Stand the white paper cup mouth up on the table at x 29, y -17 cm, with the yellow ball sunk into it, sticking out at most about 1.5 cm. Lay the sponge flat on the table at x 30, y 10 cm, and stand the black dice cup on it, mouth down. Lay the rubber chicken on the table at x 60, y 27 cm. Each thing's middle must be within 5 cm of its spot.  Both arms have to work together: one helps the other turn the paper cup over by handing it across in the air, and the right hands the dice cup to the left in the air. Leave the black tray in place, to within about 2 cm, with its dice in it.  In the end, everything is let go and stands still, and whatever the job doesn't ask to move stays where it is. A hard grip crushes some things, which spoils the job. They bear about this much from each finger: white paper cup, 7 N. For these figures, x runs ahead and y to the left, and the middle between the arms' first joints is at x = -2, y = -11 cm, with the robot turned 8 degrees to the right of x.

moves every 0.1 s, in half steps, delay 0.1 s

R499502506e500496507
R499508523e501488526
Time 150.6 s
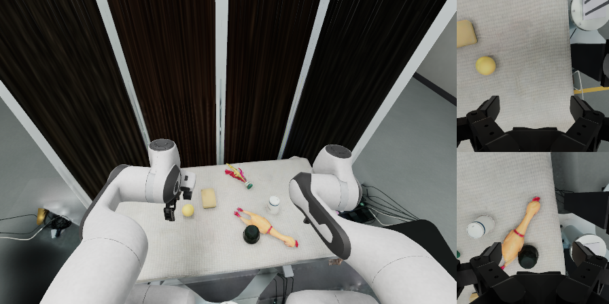C546 R573693354498600501496501400085e570609235 L449695356498600496496496400085e445608241

R497520548500496500500e503474557
R494536578e504460600
R487558607496492498500e505448646
R483582632492490499500e505444687
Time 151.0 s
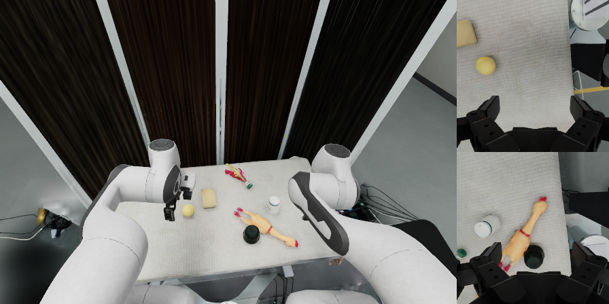C546 R573694360498600505497505400085e570608240 L449695356498600496496496400085e445608241

R480606649490488497500e502448721
R478628655489486498500e500464742
R475648655489486498500e498484749
R474660646489484498500e495508746
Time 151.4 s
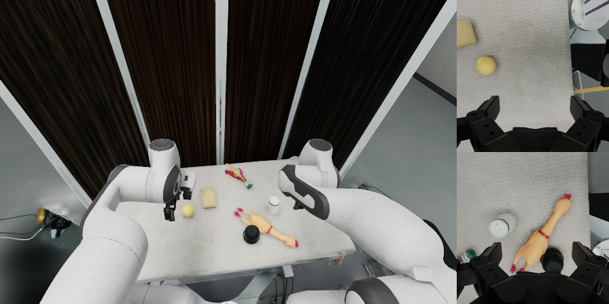C546 R570706378499600504501504400085e571602263 L449695356498600496496496400085e445608241

R473664632492484499500e491528729
R475658613493486497500e490542703
R477644592494488499500e489550672
R482618572496490498500e490548635
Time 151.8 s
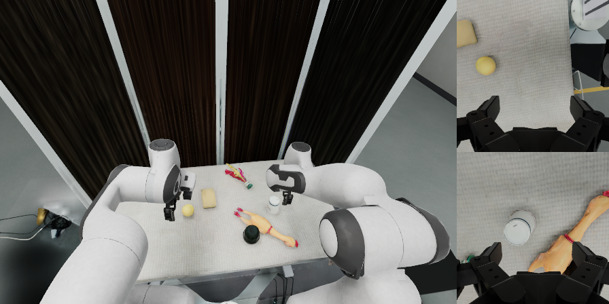C546 R566729395499600502506502400085e570604293 L449695356498600496496496400085e445608241

R489582550497490500500e493538593
R493546532499492498500e497524554
R498518518499494498500
R501504512
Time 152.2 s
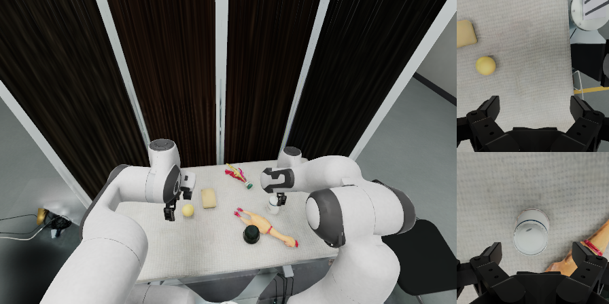C546 R564741402500600500508500400085e569609307 L449695356498600496496496400085e445608241

R503500508
R503502505
R504504502
R506504501
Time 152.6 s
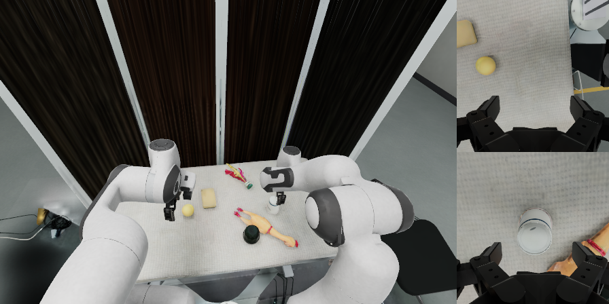C546 R563741403500600501509501400085e569609308 L449695356498600496496496400085e445608241

R504506499
R503506500
R503504500
R503504500
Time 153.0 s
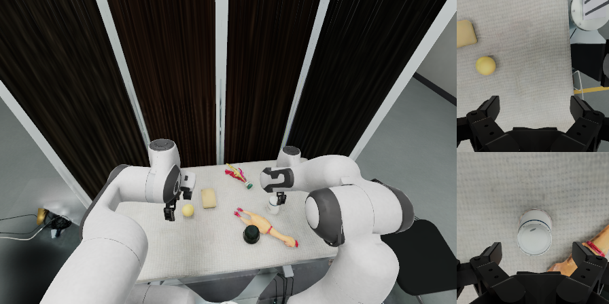C546 R564741403500600500510500401085e569609308 L449695356498600496496496400085e445608241

hold
hold
hold
hold
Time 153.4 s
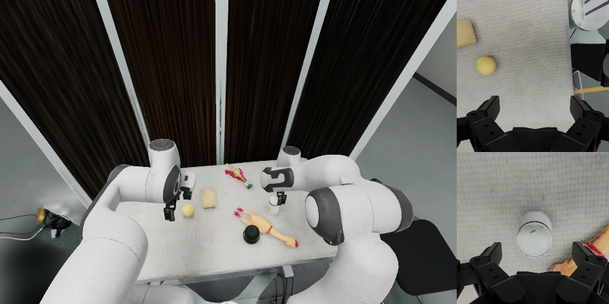C546 R564742403500600500510500401085e569609309 L449695356498600496496496400085e445608241

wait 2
R497520502
R495540503
R496558505
R496572508
R497572510
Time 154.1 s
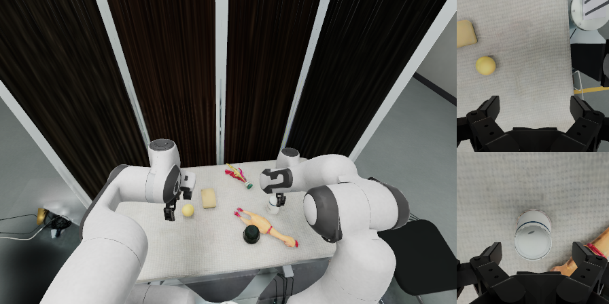C546 R564746402500600498511498401085e569611311 L449695356498600496496496400085e445608241

R497566510
R498556511
R498548511
R498532511
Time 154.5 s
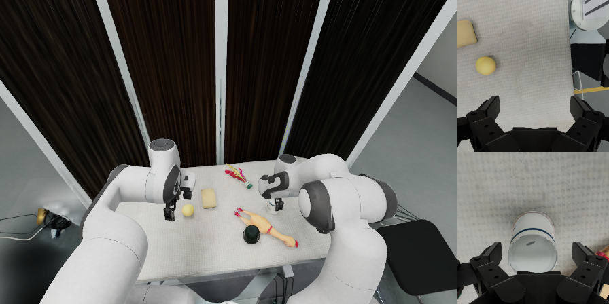C546 R563756402500600498511498401085e568615318 L449695356498600496496496400085e445608241

R500520510
R499508508
R499500508
R499498508506500501472
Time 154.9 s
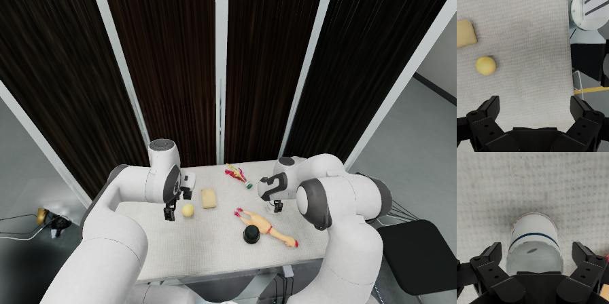C546 R563759403500600498511498401085e568617320 L449695356498600496496496400085e445608241

R500498507506500501472
R499500506506500501474
R500500503503500500490
hold
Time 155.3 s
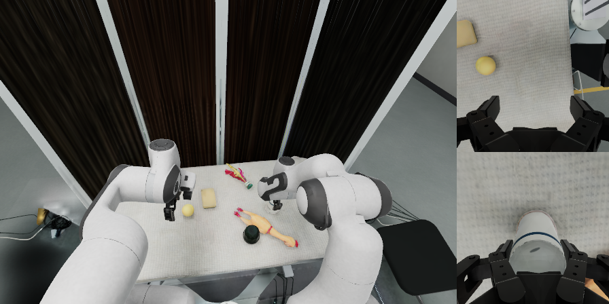C546 R563759404500600499511499401057e568617320 L449695356498600496496496400085e445608241

R500502497
R500474497
R499446496
R495404493
R491366491
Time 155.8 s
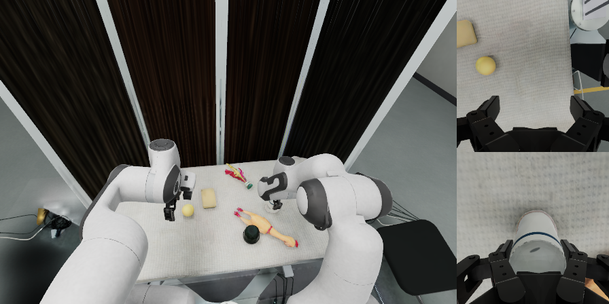C546 R563758405500600500511500401057e568616319 L449695356498600496496496400085e445608241

R485354486
R480356482
R483398480
R488440479
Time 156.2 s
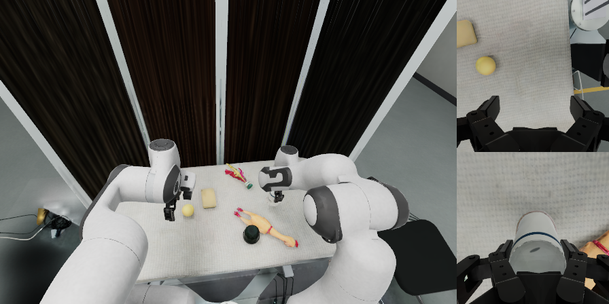C546 R562740405500600501512501401057e569610310 L449695356498600496496496400085e445608241

R493474480
R495494479496504501500
R496496483
R496494488
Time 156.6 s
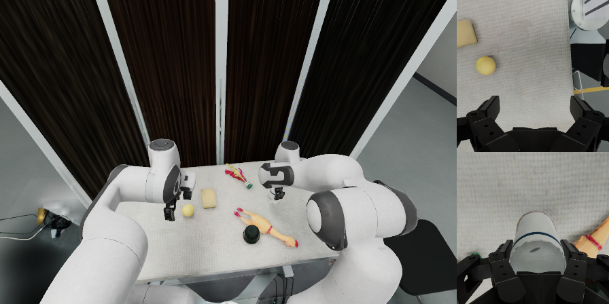C546 R561736404500600500512500401057e569608306 L449695356498600496496496400085e445608241

R495490493
R497490495
R498490497
R500494497
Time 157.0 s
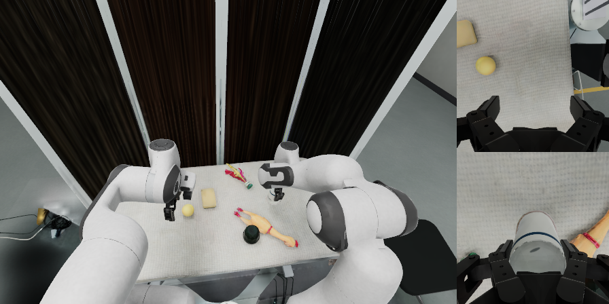C546 R560735403500600499511499401057e568608305 L449695356498600496496496400085e445608241

hold
hold
hold
hold
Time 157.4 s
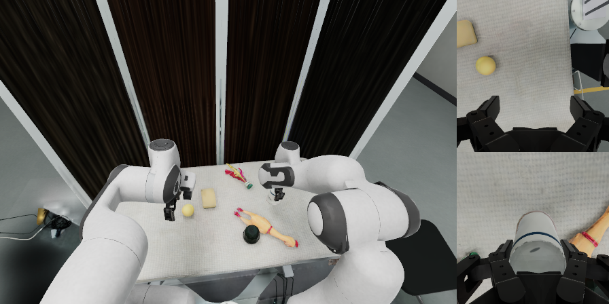C546 R561734402500600500510500401057e568607304 L449695356498600496496496400085e445608241

R498502504
R498502504
R500502503
R501502504
R501502504
R501502504
R482498498500500514500 L511508509501498487500
R463494492498500528500 L523516515500498473500
R445488485496498542500 L535526525502496457500
R439484480495498548500 L541534530501498450500
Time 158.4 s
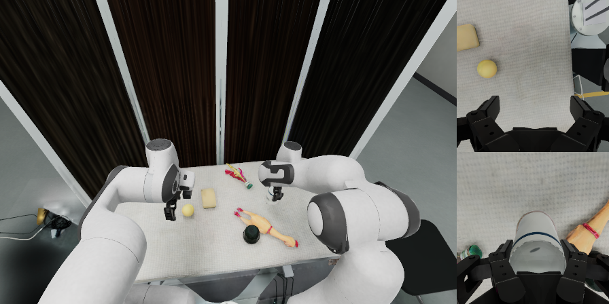C546 R557734402490600499509500400057e569607304 L451695357504600497497497400085e444608241

R438480475494496551500 L543542533502498447500
R438476475495496552500 L546546534501498446500
R438474475495496552500 L547546535501498446500
R437474476495498552500 L547544535502498447500
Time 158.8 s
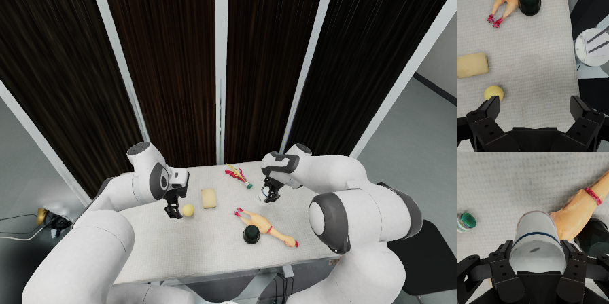C546 R546733399464593496509500400057e569607304 L457699361531595499499500400085e439606246

R437474476495498552500 L545544536500496448500
R435476477497498554500 L544542535501496450500
R435478477497496554500 L544542535501496450500
R437484476494496553500 L543542536501496450500
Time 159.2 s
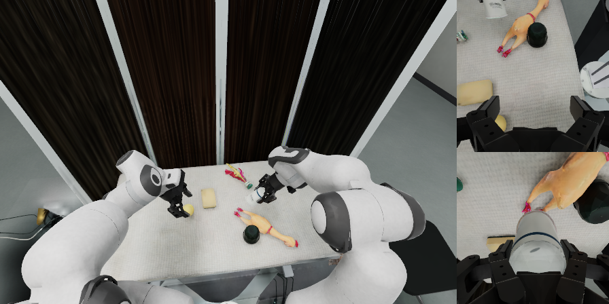C546 R536728395439579495509500400057e571607304 L463703366555583501501501400085e435604255

R437490476494496553500 L543542536501496450500
R436496479494498553500 L539542538501496450500
R436498479493498556500 L539542538501498450500
R436498479493498556500 L539540538501498450500
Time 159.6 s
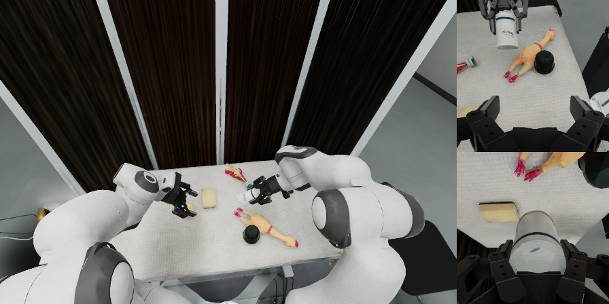C546 R525724392420559493509500400057e572608307 L470708370576565505505502400085e433602267

R436496479493498556500 L537538542501498450500
R436496479493498556500 L537540545503498452500
R435494480493498556500 L537542545503500452500
R438492482495498555500 L534542545502500454500
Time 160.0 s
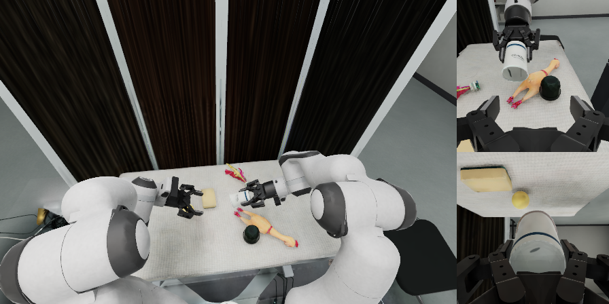C546 R515722388406534491509500400057e574612313 L476711374591542508508502400085e436602283

R455496488496498542500 L524540537501500467500
R463498492497498537500 L520538535502500472500
R468496496497498534500 L518530532502498472500
R470492499498498531500 L518520529504498470500
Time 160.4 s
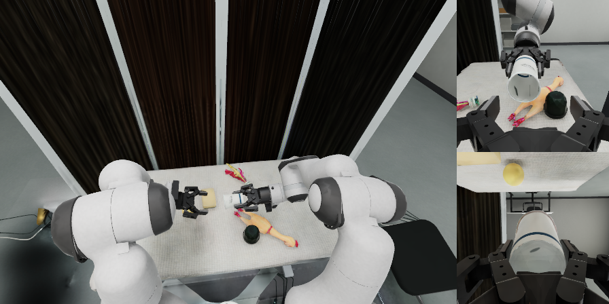C546 R508721385401514490510500400057e576616319 L481715378597524508508500400085e443605302

R474494501497498527500 L512518524503498476500
R485498506498498518500 L511520522502498479500
R491500509499498513500 L509518520503498480500
R497500510500500510500 L512514521502498479500
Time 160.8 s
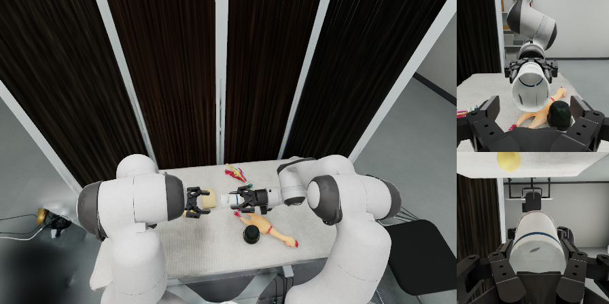C546 R504720384401504490510499401057e576619323 L483717380599513509509499400085e447610313

R500498510500500507500 L514516520504498478500
R500500507500500507500 L514516520504498478500
R499500506500498507500 L509516516503498483500
R499502506499498506500 L505516514502498489500
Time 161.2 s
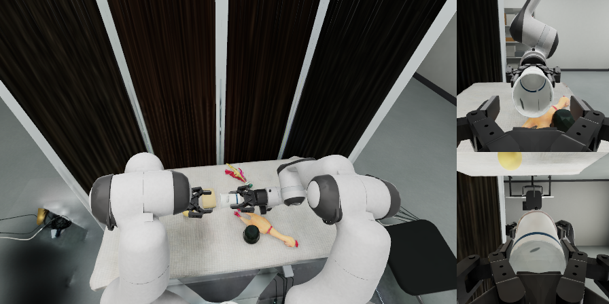C546 R504720384400502490510500400057e577619324 L485718382599504510510499400085e449614319

R500504503 L501510512503498493500
R501506502 L500504510
R500504497 L499500508
R500502497 L499498508
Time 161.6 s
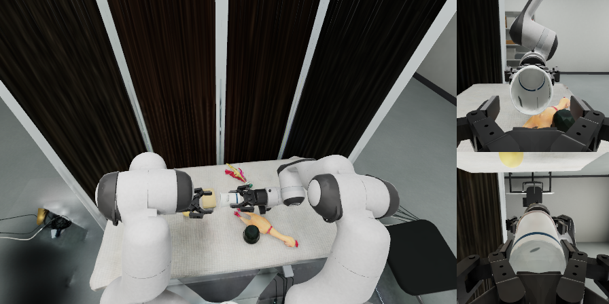C546 R504720385400499491509499400057e578621325 L485720382599502510510499400085e449616323

R501498494 L499502506
R501498494 L501504504
R501498494 L501506502
R503498493 L501504502
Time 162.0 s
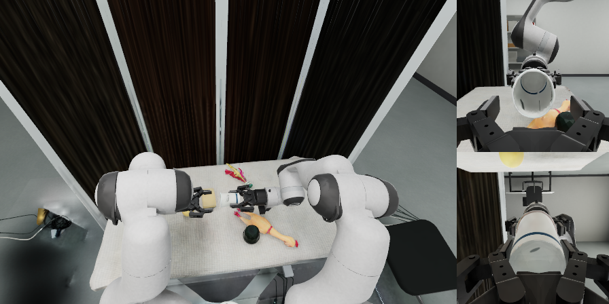C546 R504720386400499490510500400057e578621326 L485719383599500511511500401085e449616323

R501498494
R502498496
R500498497
R502496499
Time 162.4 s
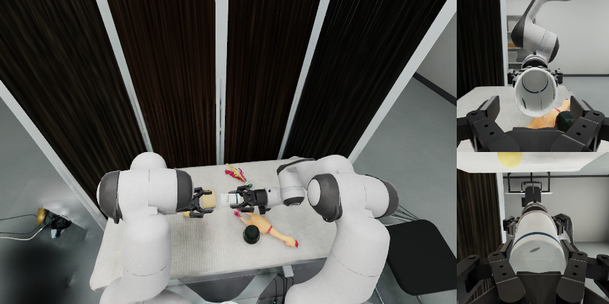C546 R504720385401500489511500401057e578621326 L485720383599500511511500401085e449617324

R502496499
R502496499
hold
hold
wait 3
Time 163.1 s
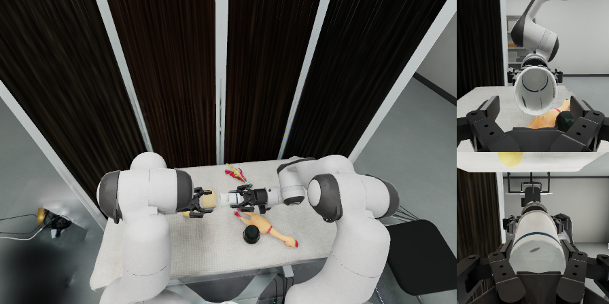C546 R504720385401500489511500401057e578621325 L485720383599500511511500401085e449617324

hold
L522500499
L543502502
L558502503
L570504502
L564506501
L556506500
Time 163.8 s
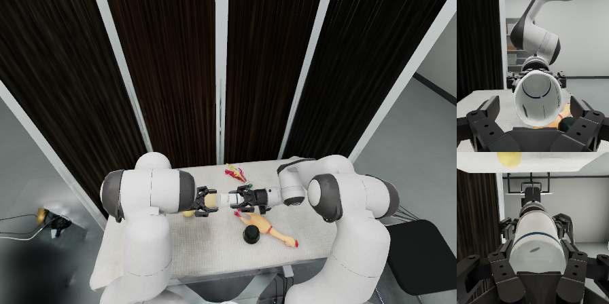C546 R504720385401500489511500401057e578621325 L492720384599498510510501401085e451617324

L538504498
L522502497496498505500
L509502496496498505500
L505500497496496505500
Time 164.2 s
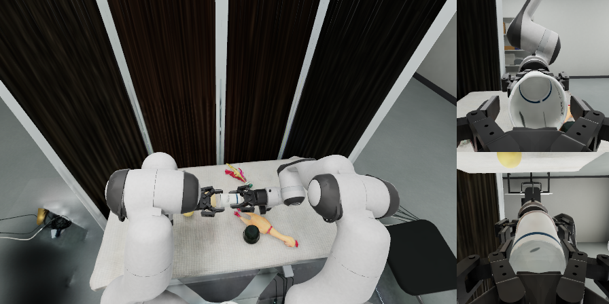C546 R504720385401500489511499401057e578621325 L498720385600498509509501400085e453617324

L503500498498496504481
L505498497498496504481
L505498497498498504481
L505498497498498504495
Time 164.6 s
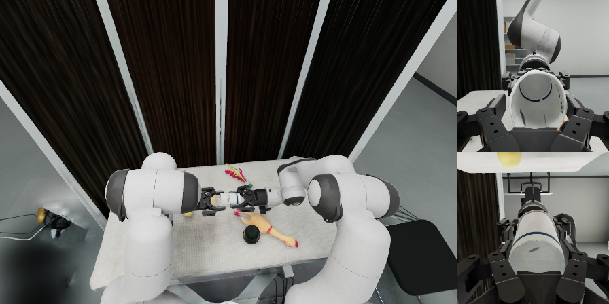C546 R504720385401500490510500401057e578621325 L498721385600499509509501400068e453617324

R497500500 L504494499
R497500500 L504494499
R526500502501500502528 L503496500
R556500507501500502528
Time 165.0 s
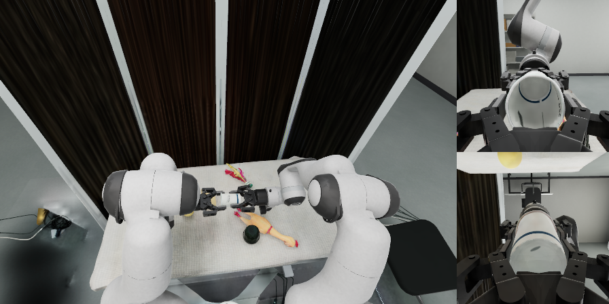C546 R504720385401500490510499401059e579621325 L499720384599500510510501401066e453616322

R561500506501500502526 L500504500
R581494511501500502513 L500506500
R592490516 L498506501
R599488518 L498506501
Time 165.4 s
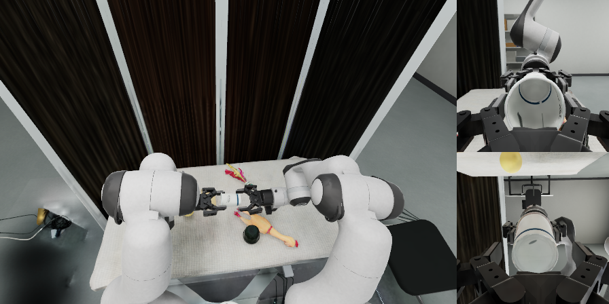C546 R514721385401502490510499401085e581621324 L499720384599500510510500401066e453615322

R574488518 L498504501
R561488520502500489500 L505508489498500514500
R547488518503498476500 L508512477497500527500
R544484518505496462500 L517510461496500540500
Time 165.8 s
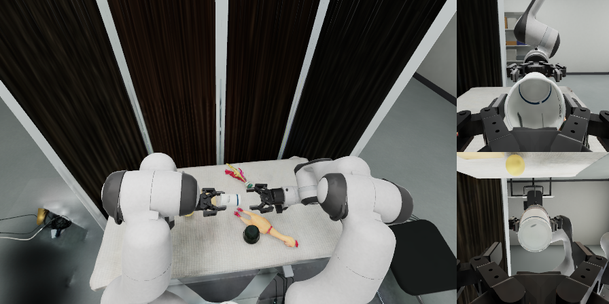C546 R524720386400504491509499400085e584620323 L499722384599504511511500401066e453615320

R545480519505498452500 L522496448496502547500
R547474521507498448500 L522486438496504550500
R547474518508500445500 L519480433497504551500
R546478514508500445500 L516480432497504551500
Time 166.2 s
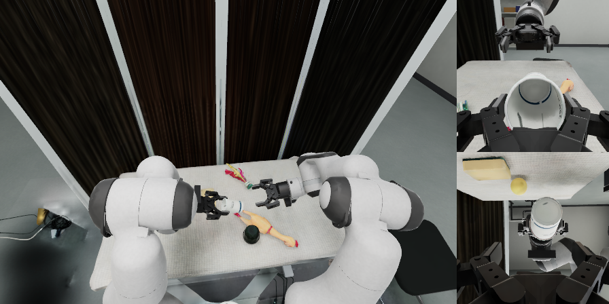C546 R531718389404526490510499401085e581614315 L502726380595528511512499401066e452608308

R549482510506500447500 L515486431497504551500
R547484508506500447500 L516490432497504551500
R549486507507500448500 L515496435497506551500
R549488510507500448500 L515498438498506553500
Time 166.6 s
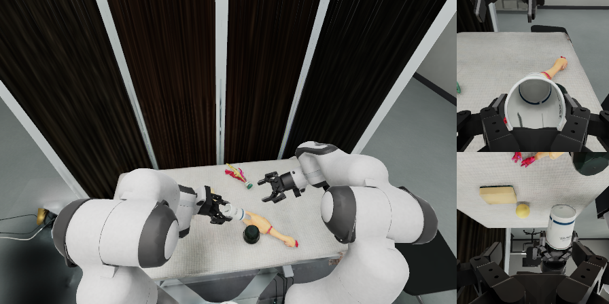C546 R538714392415551491511500401085e577608304 L505726372584553510513498401066e446602290

R549486510506500449500 L516500440497506554500
R549486510506500449500 L516502442497506554500
R549486510506500449500 L516502442498506553500
R547486511505500452500 L513504446498506553500
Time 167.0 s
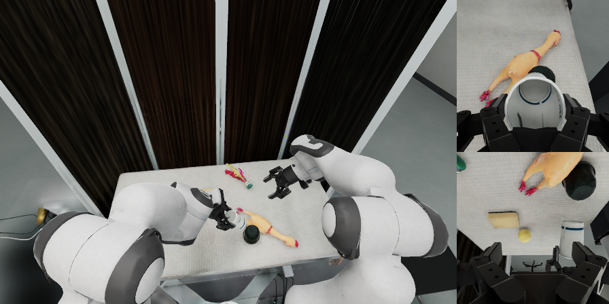C546 R545711393432572492511500401085e574604296 L507727364566575507512498401066e443601280

R542488512506500454500 L511508450498506553500
R527494508504500468500 L508510455497504551500
R513500505502500482500 L502512462495504552500
R506506501500500493500 L495514469497502554500
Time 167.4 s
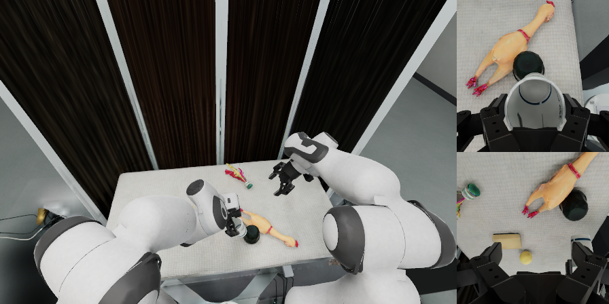C546 R551708395448585495511500401085e572603291 L511729357543590504511499401066e445601274

R506512501 L491516477497502554500
R506512501 L495538472495504548500
R504512502 L500560468493504542500
R504508502 L504576468492504537500
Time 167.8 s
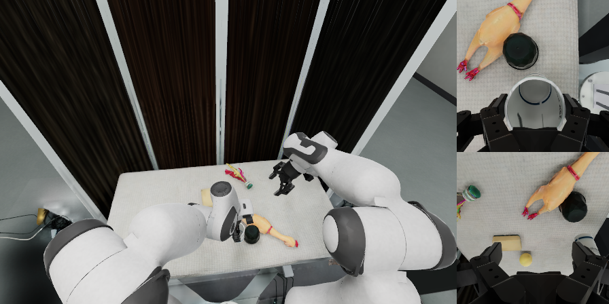C546 R552709395449586495511500401085e572603290 L511731352519598504512502401066e449601272

R502506503 L502568479491504526500
R501504504 L503568493491504521500
R498504504 L501564509494504516500
R498504504 L500560514496504515500
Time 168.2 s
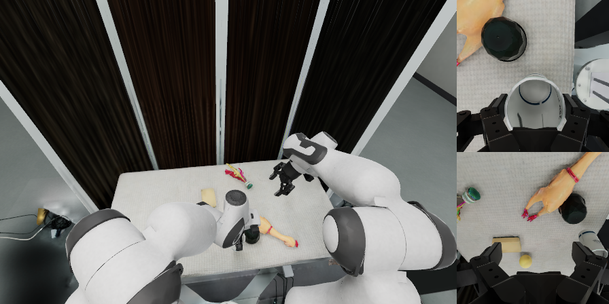C546 R552709395450587495511500401085e572603290 L512739347506600502512501401066e454601276

R498504504 L502556513495504513500
R500504503 L505544511494504509500
R501502504 L505538511496504505500
L504532512
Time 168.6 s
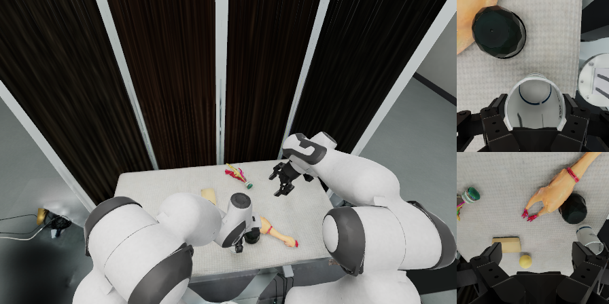C546 R552709395450587495511500401085e572603290 L511745347502600501512501401066e457602284

L503532510
R501498504 L500532510
R501496504 L500534507
R501496504 L500534507498504504500
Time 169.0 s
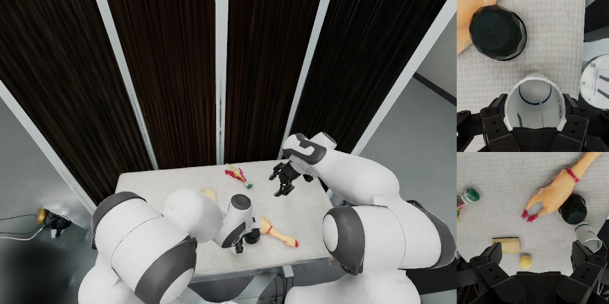C546 R552710395450587494510500401085e572603291 L512748348502600501512501401066e458603287

R500498503 L500530507498502504500
L500524507
L499520508
L500516510498504504500
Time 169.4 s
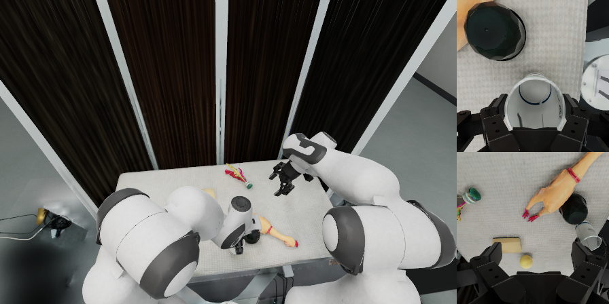C546 R552709395450587495510500401085e572603291 L512750347501600501512501401066e459603290

L500514510498504504500
L501512509
L501510504
L501506502
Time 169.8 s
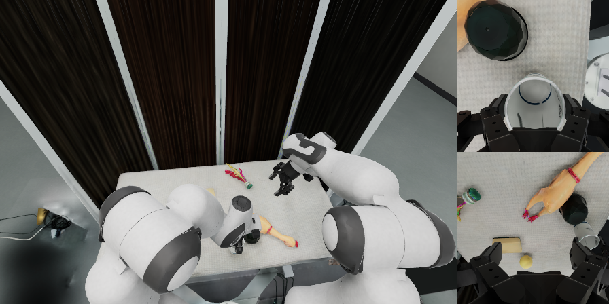C546 R552710395450587495510500401085e572603291 L512752349500600501511501401066e460604292

hold
hold
L498496497
L497496495
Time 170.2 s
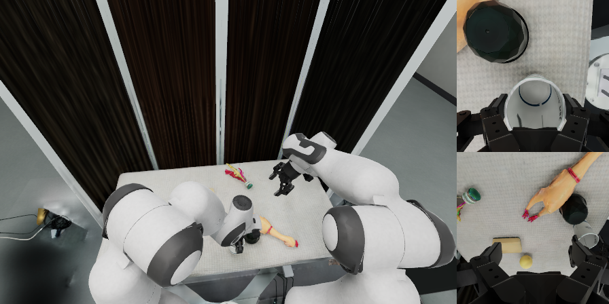C546 R552710395450587495510500401085e572603291 L512753349500600500511500401066e460604294

L495496496
L495496496
L496496498
L496496498
L497496500
L497496500
L497496500500500500519
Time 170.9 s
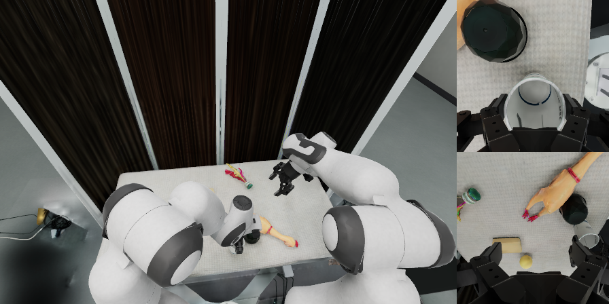C546 R552710395450587495510500401085e572603291 L512753349500600500511500401066e460604294

L497496500500500500519
L499496498500500500519
L500496500502500499507
L500496500
